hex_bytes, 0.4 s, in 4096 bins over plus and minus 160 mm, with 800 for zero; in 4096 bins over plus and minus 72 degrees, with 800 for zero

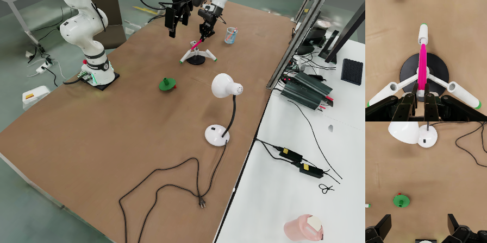R 9 365 677, 0 100 6, -47 5 -88, 88. L 188 737 1271, -33 90 -29, -66 -1 75, 13. Camera 882, 5 81 59, 100 -7 0

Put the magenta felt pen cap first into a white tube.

8008008008008008000008CE7FA84E805744801FFF
